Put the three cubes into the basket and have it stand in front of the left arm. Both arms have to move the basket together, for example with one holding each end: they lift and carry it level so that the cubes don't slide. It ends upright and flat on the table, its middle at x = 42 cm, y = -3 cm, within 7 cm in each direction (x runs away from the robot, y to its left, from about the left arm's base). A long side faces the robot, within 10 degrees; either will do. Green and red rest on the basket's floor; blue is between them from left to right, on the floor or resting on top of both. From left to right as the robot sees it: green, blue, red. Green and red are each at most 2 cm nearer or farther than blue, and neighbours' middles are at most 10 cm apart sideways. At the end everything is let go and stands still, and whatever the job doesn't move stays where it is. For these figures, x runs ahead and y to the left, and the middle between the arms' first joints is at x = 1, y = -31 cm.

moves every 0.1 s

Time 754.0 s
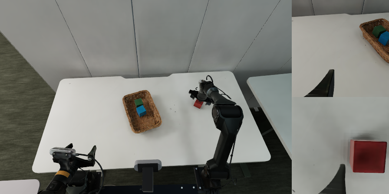C557 R588726392514597522585500447078 L428671303511549587599498489102

R504523505500501500500
R503518504
R502514504
R502510504
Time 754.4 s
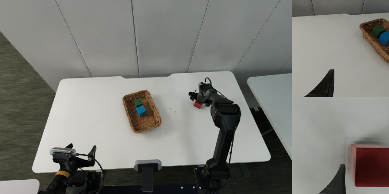C557 R589732393514597521584499446078 L428671303511549587599498489102

R502509503
R502507504
R502507504
R502507504
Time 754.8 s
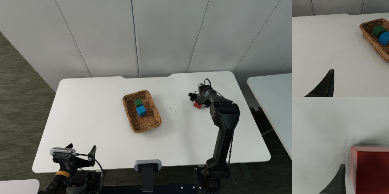C557 R589736393514597521584499446078 L428671303511549587599498489102

R501504505
R501501504502501500460
R500499504502501500460
R500498504501500500460
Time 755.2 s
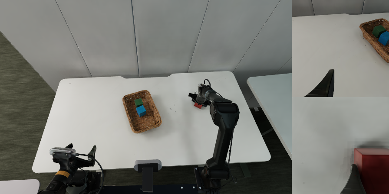C557 R590737394514597522584500445049 L428671303511549587599498489102

R500498502500500500460
R500498501500500500460
R500498501500500500460
hold
hold
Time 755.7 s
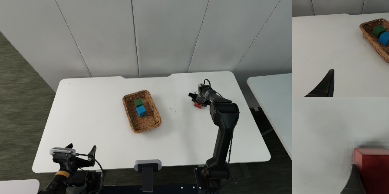C557 R590737395514596522584500445049 L428671303511549587599498489102

hold
hold
hold
hold
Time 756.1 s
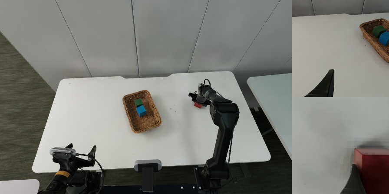C557 R590736394514597522584500445049 L428671303511549587599498489102

R500482500
R500465500
R493446502501498500490
R486434503502496500490
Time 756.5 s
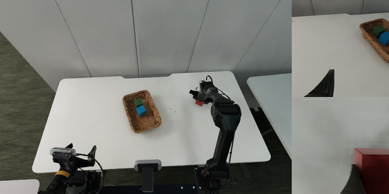C557 R590726395515597521584499445049 L428671303511549587599498489102

R468439503501492500490
R451449502500488501490
R444468500500486501490
R446482498500487501490
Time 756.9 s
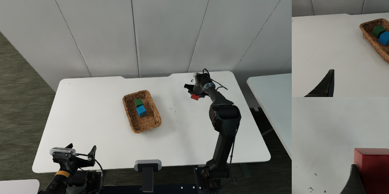C557 R576712396512597523589500455049 L428671303511549587599498489102

R450489497500488500490
R465492498501491500490
R466493498501491500490
R463493497501491500490
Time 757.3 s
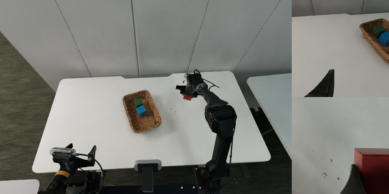C557 R564711395509597523594499465049 L428671303511549587599498489102

R456494495501489500490
R465495496502491500490
R465495495502491500490
R463495494501491500490
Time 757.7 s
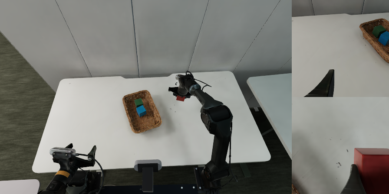C557 R552710393507597524597500475049 L428671303511549587599498489102

R458495492501489500490
R466496493501491500490
R467497491501491500490
R464497489501491500490
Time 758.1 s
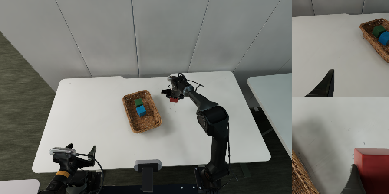C557 R541710390504597524599500484049 L428671303511549587599498489102

R458497487501489500490
R467498489501491500490
R468498488501491500490
R466498486501491500490
